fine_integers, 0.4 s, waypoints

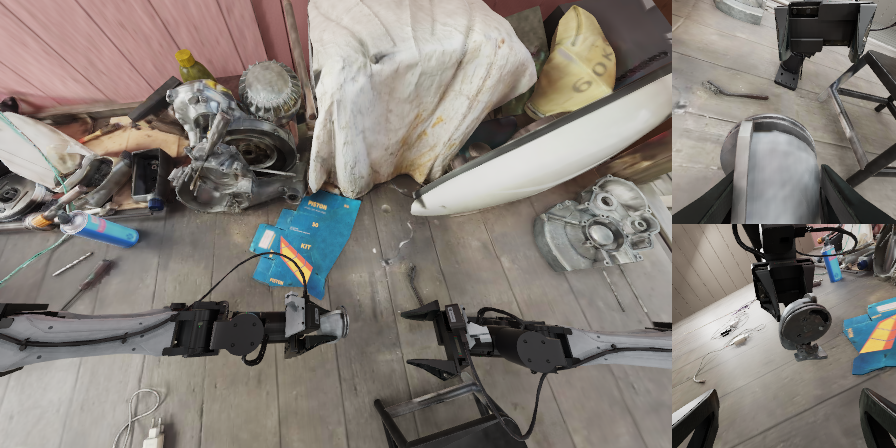R 0 -147 209, 0 100 -7, 91 -3 -41, 86. L 14 21 200, 2 -93 -37, -93 -16 34, 45. Camera 59 -1 713, 34 3 -94, 3 -100 -2
-38,-14740,20907,-14364,-9303,-8754,8584,1444,2069,19994,17017,-11271,7886,4526

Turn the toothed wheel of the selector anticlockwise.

190,-11284,22334,-14019,-8872,-8676,8664,496,3359,22704,13641,-11808,10779,0
